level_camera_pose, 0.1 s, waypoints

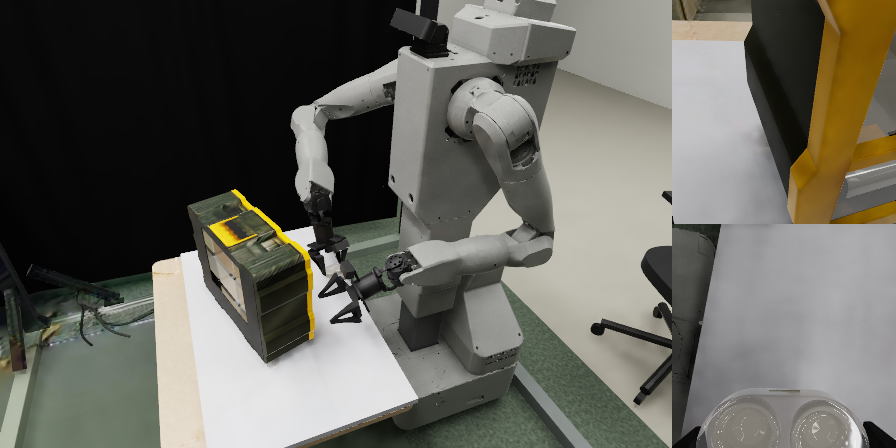R -10 881 1049, 23 92 -33, -85 2 -53, 62. L -20 833 835, -89 35 -30, -34 -3 94, 89. Camera 969, 0 56 83, 100 0 0
R497720512523592467415502447062 L495708459411535470466497594089

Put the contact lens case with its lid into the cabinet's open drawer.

R488706517524596483441501419056
